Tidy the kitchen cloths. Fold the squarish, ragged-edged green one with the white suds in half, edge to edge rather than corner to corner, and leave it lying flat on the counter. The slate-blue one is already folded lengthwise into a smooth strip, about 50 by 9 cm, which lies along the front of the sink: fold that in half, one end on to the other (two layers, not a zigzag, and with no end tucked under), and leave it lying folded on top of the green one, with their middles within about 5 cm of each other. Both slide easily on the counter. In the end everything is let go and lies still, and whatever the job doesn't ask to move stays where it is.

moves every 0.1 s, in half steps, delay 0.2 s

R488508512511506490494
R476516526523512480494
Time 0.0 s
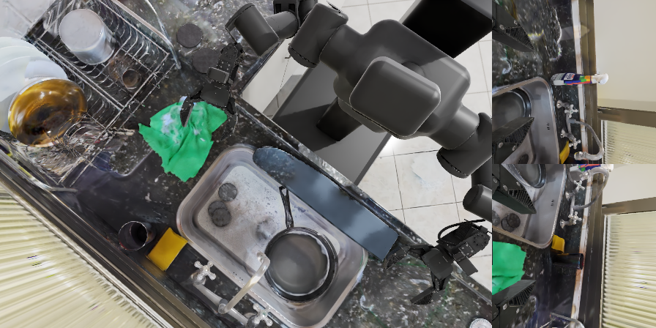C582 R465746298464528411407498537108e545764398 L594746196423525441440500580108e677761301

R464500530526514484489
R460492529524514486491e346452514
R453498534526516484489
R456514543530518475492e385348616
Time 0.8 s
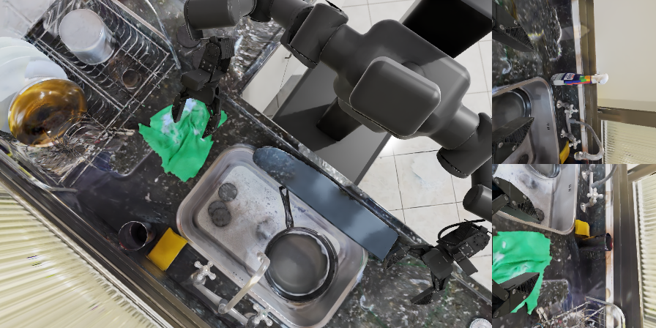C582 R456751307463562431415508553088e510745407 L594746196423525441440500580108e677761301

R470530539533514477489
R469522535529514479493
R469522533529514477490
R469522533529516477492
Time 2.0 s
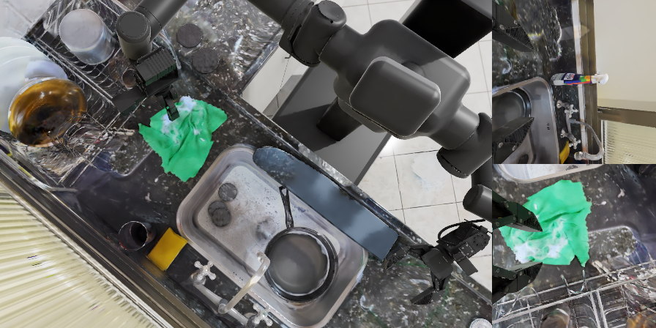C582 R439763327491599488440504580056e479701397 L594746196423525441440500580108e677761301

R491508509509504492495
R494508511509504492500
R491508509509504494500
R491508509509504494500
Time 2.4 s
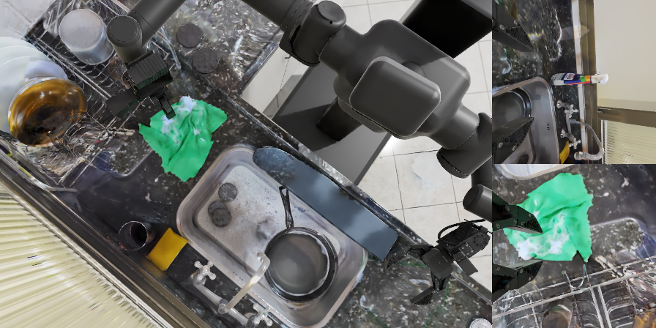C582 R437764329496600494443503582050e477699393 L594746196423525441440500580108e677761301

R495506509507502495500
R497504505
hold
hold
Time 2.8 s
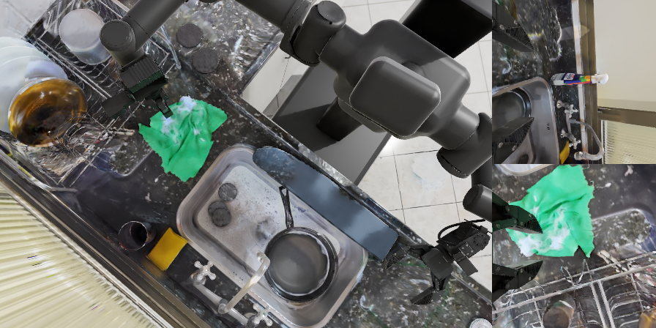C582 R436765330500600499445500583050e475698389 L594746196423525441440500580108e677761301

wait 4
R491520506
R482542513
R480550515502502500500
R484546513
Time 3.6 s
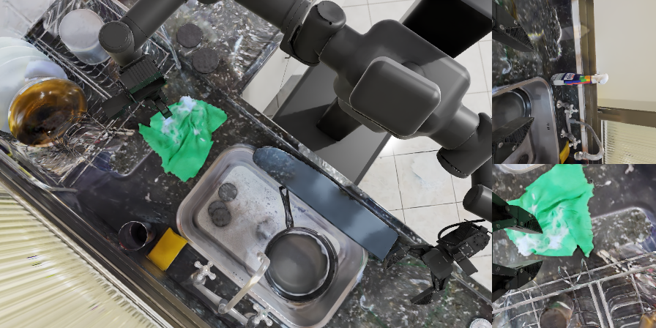C582 R435767330500600499444501583050e475698389 L594746196423525441440500580108e677761301

R491528508
R497524505
R498528500
R498526502
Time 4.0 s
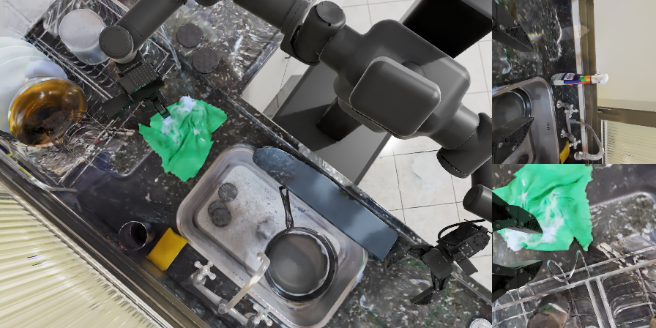C582 R432776333500600500445500584050e474699387 L594746196423525441440500580108e677761301

R500520500
R500518500
R500516500
R500514500
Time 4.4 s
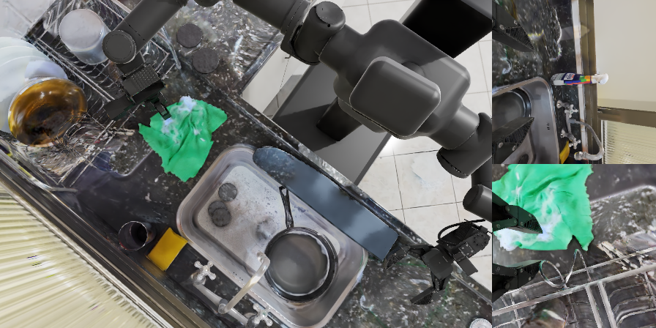C582 R431780333500600500445500584050e474699387 L594746196423525441440500580108e677761301

R500510498
R500510498
R500512500
R500510500
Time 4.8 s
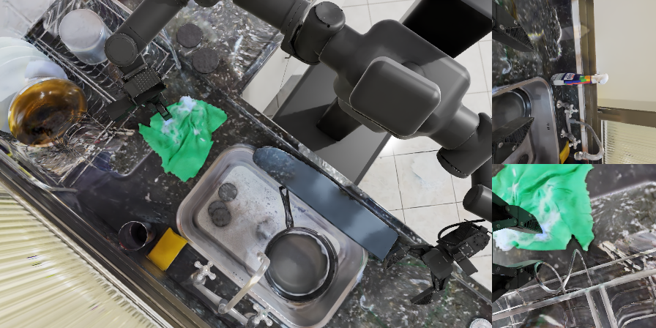C582 R431783333500600500445500584050e474699386 L594746196423525441440500580108e677761301

R500506500
hold
hold
hold
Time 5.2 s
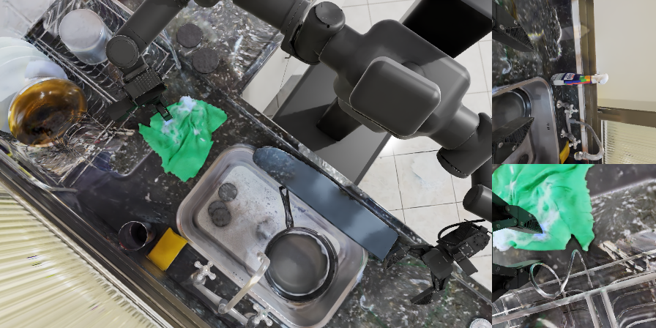C582 R431785333500600500445500584050e474699386 L594746196423525441440500580108e677761301

R500502498500500500483
R500504500500500500483
R500502500500500500470
R498500502500500500478
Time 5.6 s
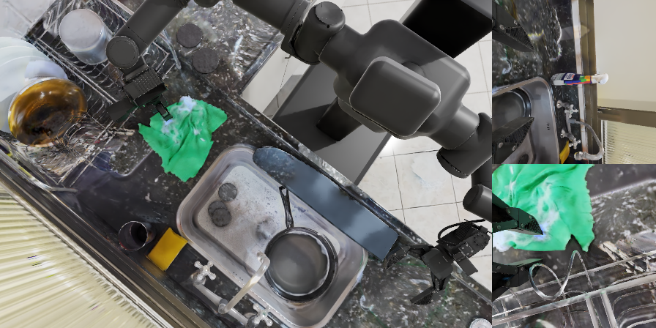C582 R432785333500600500445501584042e474699386 L594746196423525441440500580108e677761301

R499502504500502500470
R499504506502502502478
R501504504502500500487
R503504504500500498492
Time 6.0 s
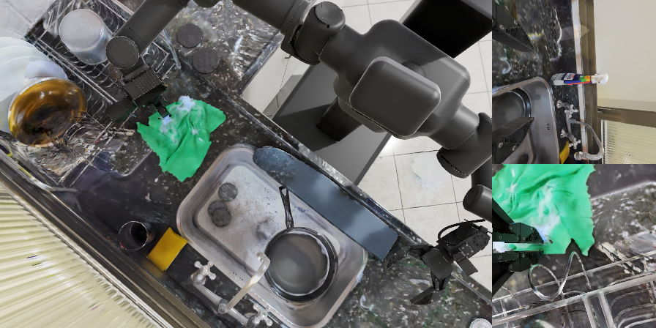C582 R431785332500600499445501584011e474699386 L594746196423525441440500580108e677761301

R501504504500500500492
R501502504502500500492
R501502504
R501502504
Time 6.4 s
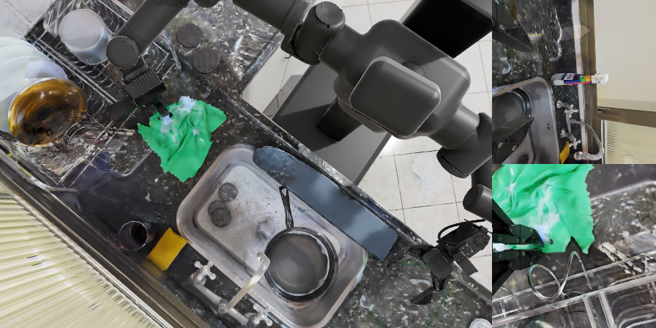C582 R431785332500600499445501584009e474699386 L594746196423525441440500580108e677761301

hold
hold
R502474500493498509492
R504448499486494516492
R510426484480490517492
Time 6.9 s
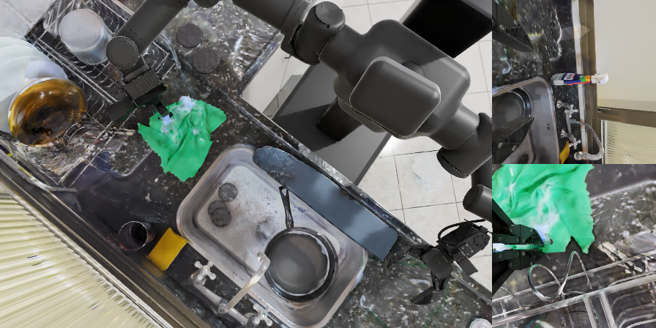C582 R432785333499600499445500583009e475700387 L594746196423525441440500580108e677761301

R514418471481488519491
R528418461482484517491
R537420454484482517491
R542434449497484519491
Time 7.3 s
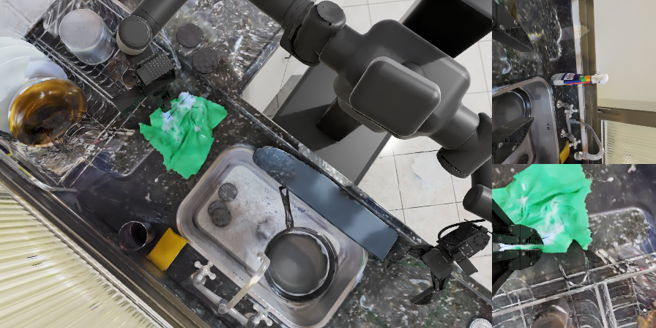C582 R435773332488599490439501579009e480701398 L594746196423525441440500580108e677761301

R545448450509490521491
R539464455511492517491
R543476455511490517491
R549480452516488522491
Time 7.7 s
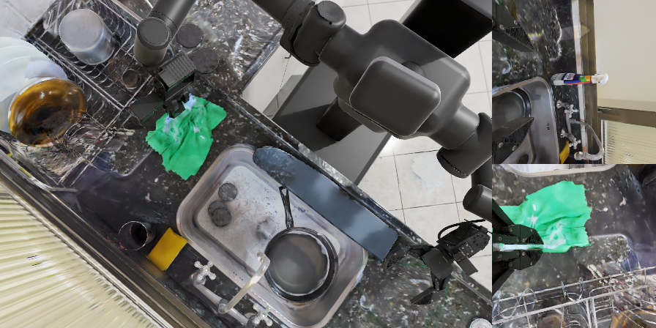C582 R443762324476597490433491573009e481701399 L594746196423525441440500580108e677761301

R547486454513488516491
R545506454510486513491
R526504474510494511491
R536502470516494514491
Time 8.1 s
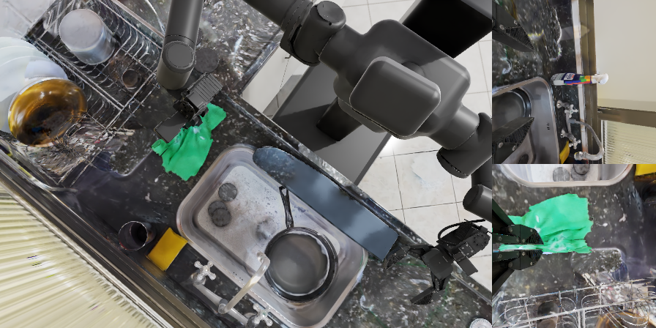C582 R451760316465594498430475567009e477698393 L594746196423525441440500580108e677761301

R526494470515496516491e483420444
R533504464520490521491e484396413
R536516462524490523491
R530516473516492514491
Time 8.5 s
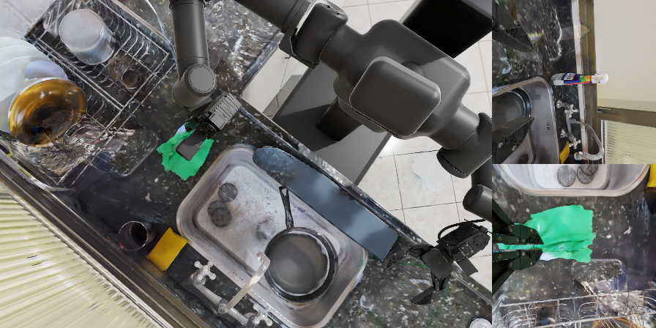C582 R458763310458590505430464561009e474689383 L594746196423525441440500580108e677761301

R527528479518492511491
R524534476518494513491e511438381
R525530478518492511491e520440381
R515522490516494510491
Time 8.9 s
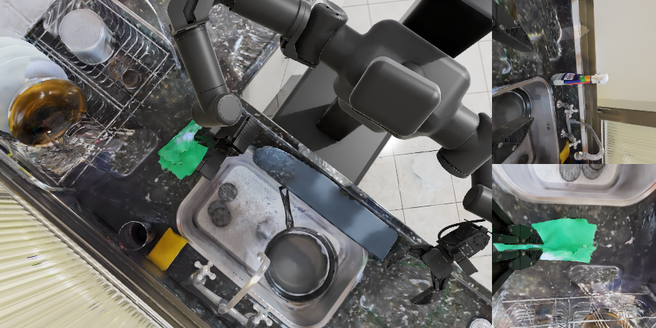C582 R464768304448584515432449552009e473676364 L594746196423525441440500580108e677761301

R512524488511496506491
R510522488509498503491e523476429
R508512489e529464443
R499502492505498505491
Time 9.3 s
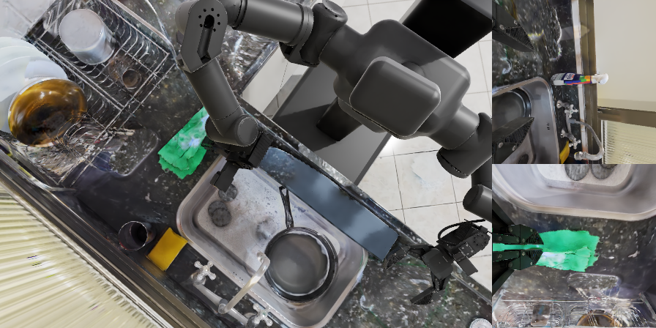C582 R467774302443579521433440544009e475670346 L594746196423525441440500580108e677761301

R501504492505500505491
R503508491
R505508491502498502491e524482462
R504508489504498501491e528478457
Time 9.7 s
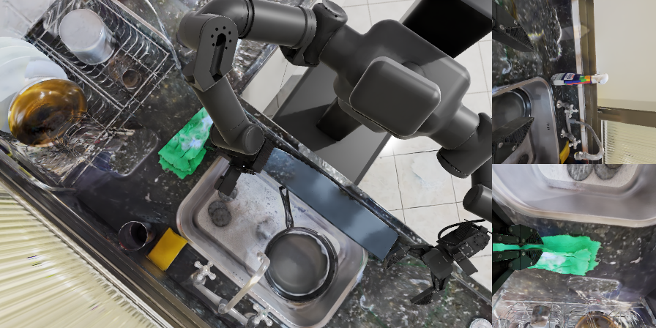C582 R468777302441577524434437541009e479666337 L594746196423525441440500580108e677761301

R500502490505498503491
R501502492
R503500495
R501496494e511490490
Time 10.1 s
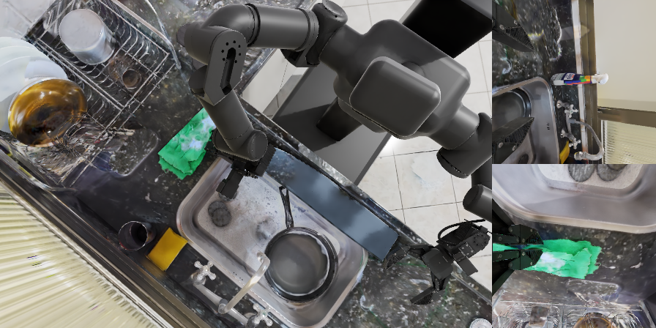C582 R468779301440576525434436538009e482665331 L594746196423525441440500580108e677761301

R501496494e511490490
R499494494
R499498496
hold
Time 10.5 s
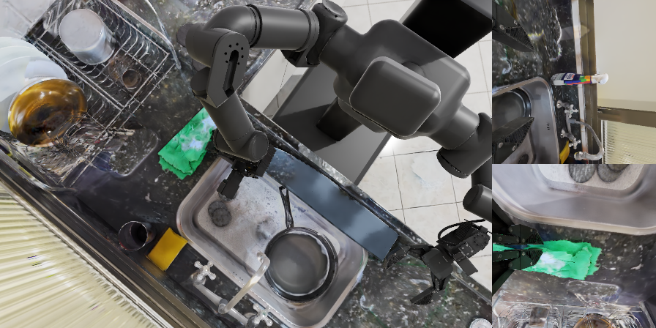C582 R469779300440576525434436538009e483664330 L594746196423525441440500580108e677761301

hold
R502498498500500500519
R500498498500500500519
R500500500500500500516
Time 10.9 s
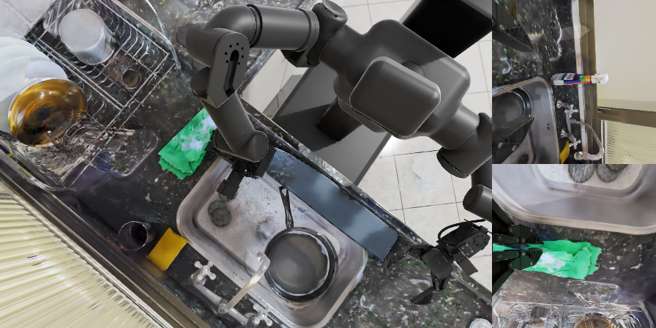C582 R469779300440576525434436538010e483664330 L594746196423525441440500580108e677761301

R500500500500500500506
hold
hold
hold
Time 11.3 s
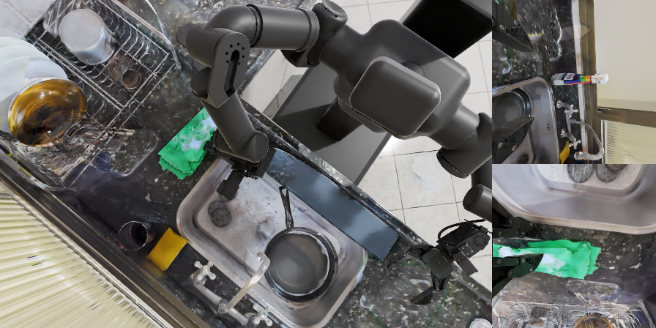C582 R469779300440576525434436539026e483664329 L594746196423525441440500580108e677761301

hold
R517482493500500500506
R535462488500500500506
R544462485495500493508
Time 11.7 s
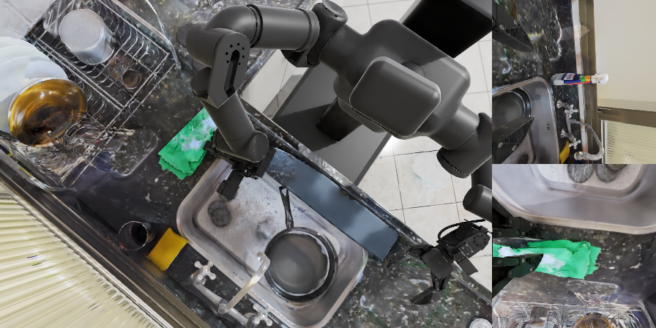C582 R469778300440576526434436539027e484663330 L594746196423525441440500580108e677761301

R544474487490502485505
R547484490486504476507
R550488494483506470506e485490561
R548488496483506470508
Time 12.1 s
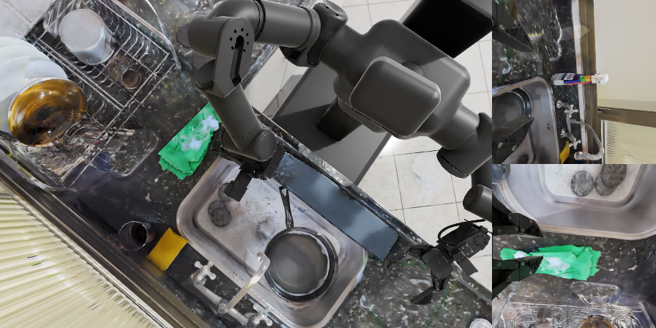C582 R478772298447582523430442542035e485659334 L594746196423525441440500580108e677761301

R550488496483506470506
R552490496483506468507
R552490496483506468505e469534572
R552490496483506470507e469542572
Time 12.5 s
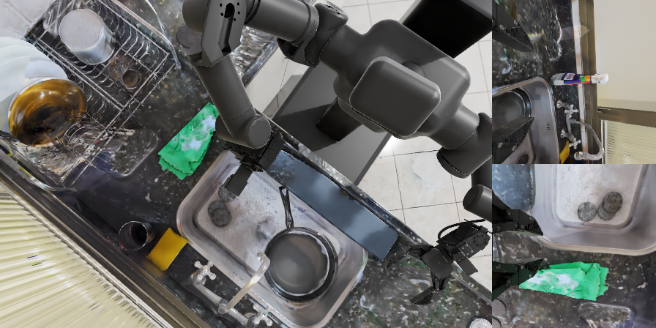C582 R487771297464592516423462550042e482658344 L594746196423525441440500580108e677761301

R554494495483506468506
R550494496483506470508
R540492498486506476506
R534494499491504481500
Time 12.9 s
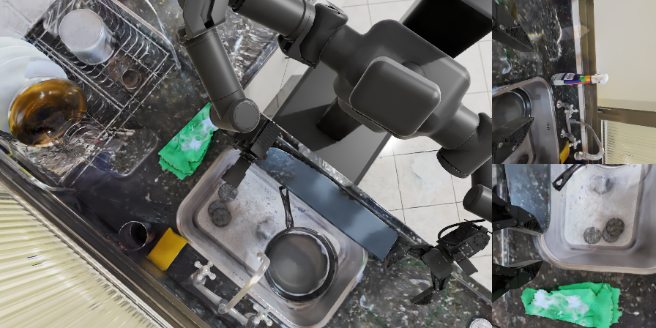C582 R499769296489599503419489557051e476666359 L594746196423525441440500580108e677761301

R518498501494502489500
R518500501496502488500
R518498501494502491500e495522519
R520500501494502491500e495520519
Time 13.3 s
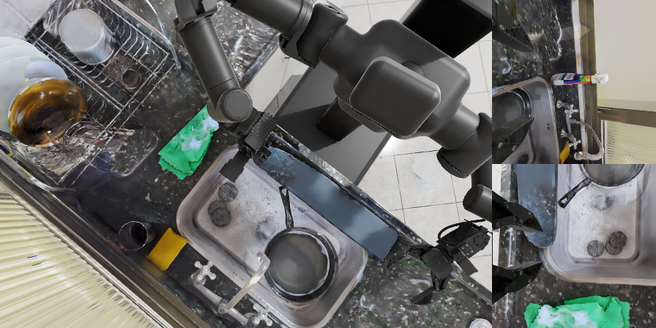C582 R504768295500600497420501560055e474672367 L594746196423525441440500580108e677761301

R516498499496500490500
R514498500496502490500
R512498500497502492500
R516500499496502490500
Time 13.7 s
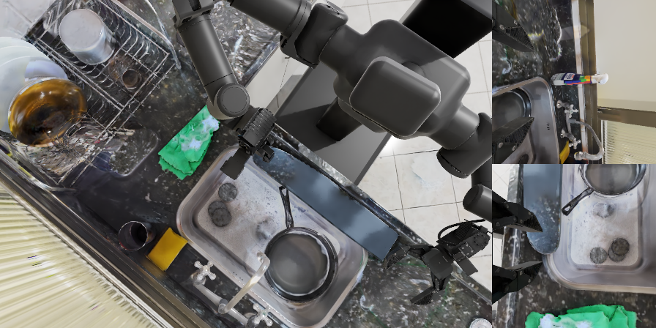C582 R508767295506600494420509560055e473677370 L594746196423525441440500580108e677761301

R512500500497502494500
R507500503
hold
hold
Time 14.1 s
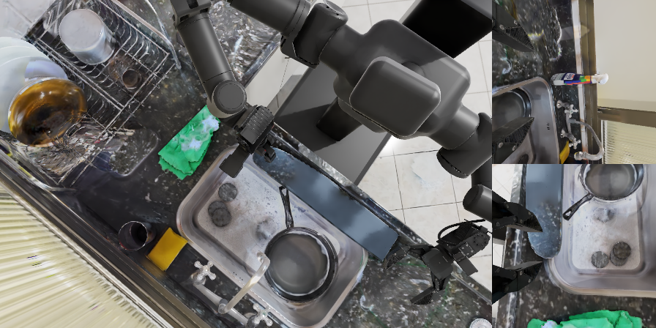C582 R510767295511599491422514561055e472681373 L594746196423525441440500580108e677761301

hold
R504526501502500502508
R507552503505500503508
R508542509504498501506
R508536509504498501506
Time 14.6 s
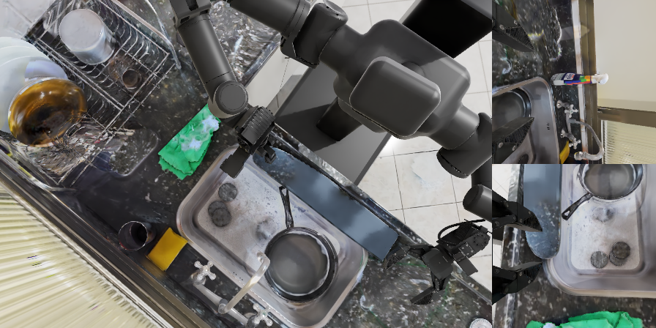C582 R510770294510599491422513561059e472681372 L594746196423525441440500580108e677761301

R505538505505500503505
R508538509505498503500
R505528507e494514487
R503524506e495518493
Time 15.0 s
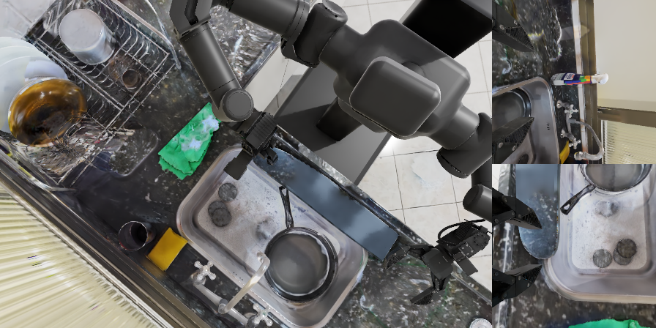C582 R511777295508599493422510561066e471682368 L594746196423525441440500580108e677761301

R502520502
R500518500
R500510500
R498510500
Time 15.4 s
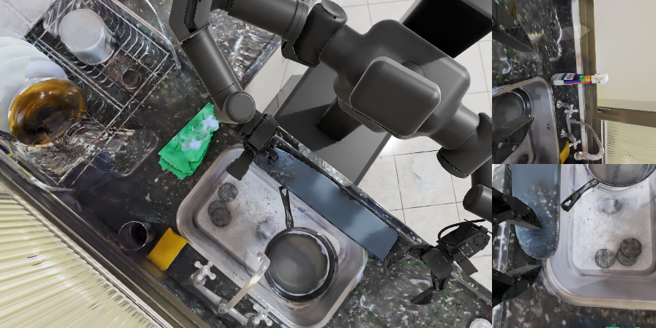C582 R512782296507600494421509561067e470684366 L594746196423525441440500580108e677761301

R498514500
R498514502
R498514502
R498514502
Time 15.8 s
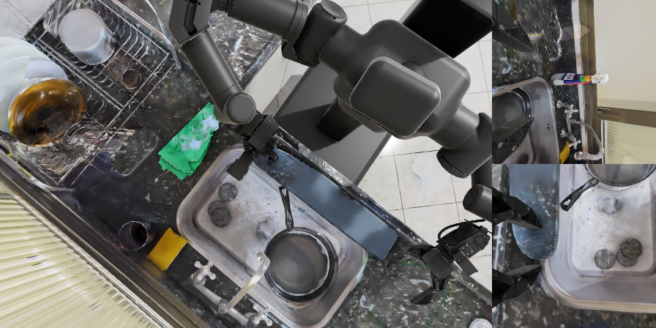C582 R512784295507600494421510561067e470684366 L594746196423525441440500580108e677761301

R498510502e498514498
R499508504e498512500
R499506504
R499504504
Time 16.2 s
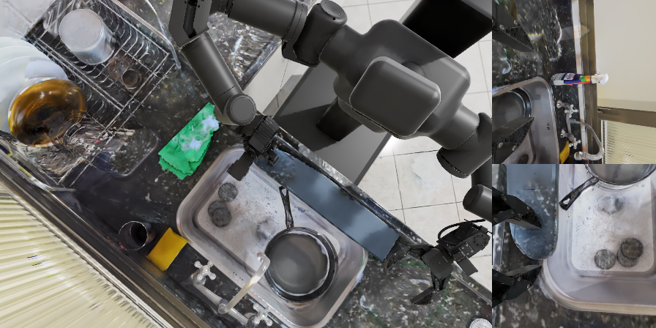C582 R512785295507600494421510561068e470685365 L594746196423525441440500580108e677761301

R499504504
R499504504
R499504504
R498504502
R498504502
R498504502
R498504502
R498504502
R498504502
R506500499502502502483
R511494494502502502483
R507496495502498500487
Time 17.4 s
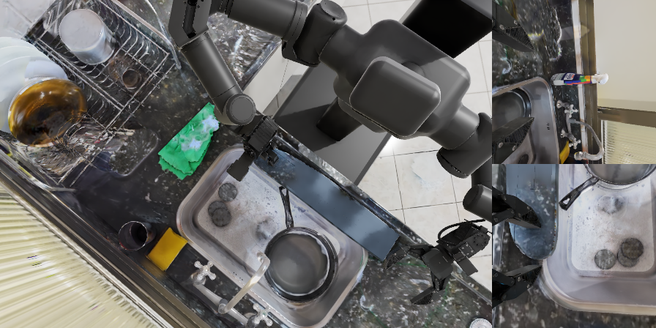C582 R512785295508600493421510561068e470686365 L594746196423525441440500580108e677761301

R508498497500498500478
R509498494500500500482
R510498496502500500486
R512500496502500500476
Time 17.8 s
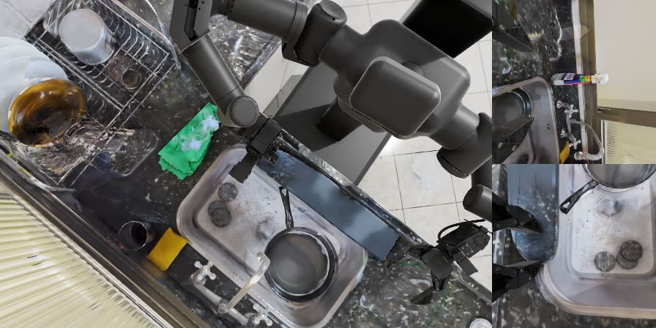C582 R513784293507600494421510561047e470685363 L594746196423525441440500580108e677761301

R511502494502500500478e496510488
R510504498502498500483e497514492
R512504500502500498478
R510504500502500498481
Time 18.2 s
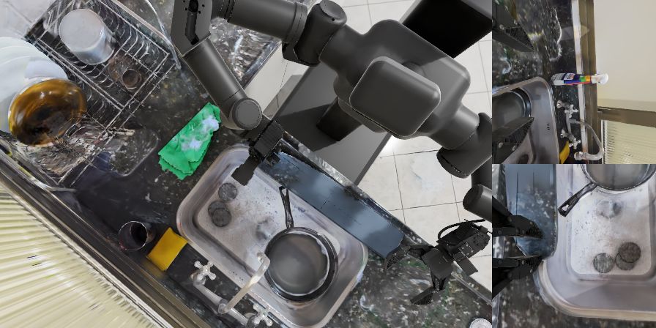C582 R515783292506600494421509561029e470685360 L594746196423525441440500580108e677761301

R509506503502500500476
R507506503502500500479
R507506505502498498479
R505506505502498498479
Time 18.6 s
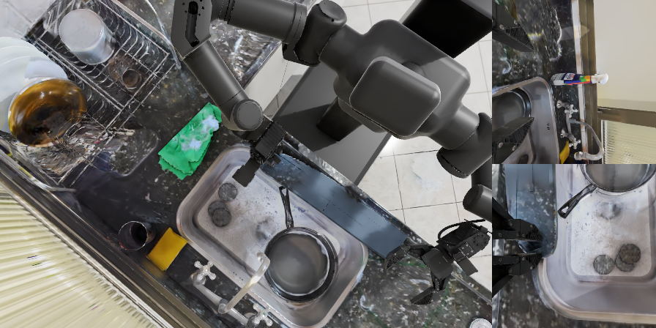C582 R515783291506600494422509562022e469685360 L594746196423525441440500580108e677761301

R505504505
R505504505
R505506505
R505506505
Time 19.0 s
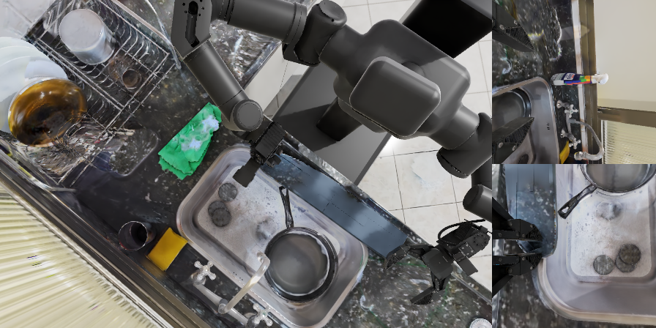C582 R515783291507600494421509561022e470685359 L594746196423525441440500580108e677761301

R505504505
R505504505
R505506505
R505506505
R505504505
R505504505
R505506505
R505506505
R505504507
R505504505
R505506505
R505506505
R501502506502488500490
R499498504502476500490
R499498504502472500490
R498500502500470500490
R500500502500472500490
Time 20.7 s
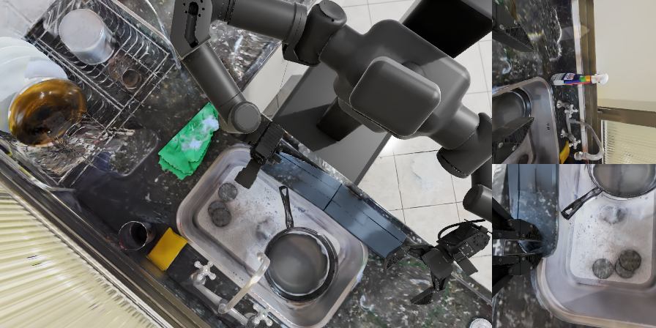C582 R515783291508600495416509553022e470684358 L594746196423525441440500580108e677761301

R500500502502474502490
R500500502502484502490
R503502504
R503502504
